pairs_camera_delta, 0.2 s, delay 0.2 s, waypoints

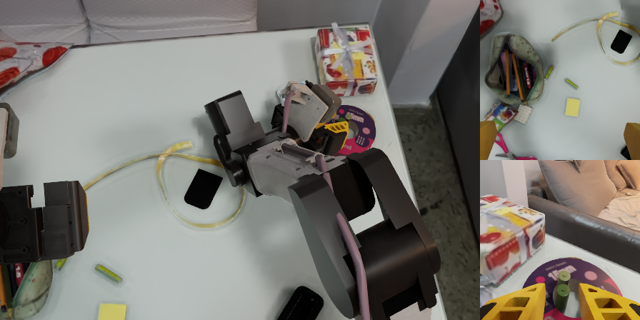R 148 -60 862, 81 -38 45, 58 68 -46, 23. L -214 54 520, -4 3 100, 100 -8 5, 94. Camera 786, 0 -46 -89

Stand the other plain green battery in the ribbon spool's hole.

R: position x=-27 y=+0 z=-24 rotation rx=-8.8 ry=-0.7 rz=-5.3 grip=+1 | L: position x=+0 y=+0 z=+0
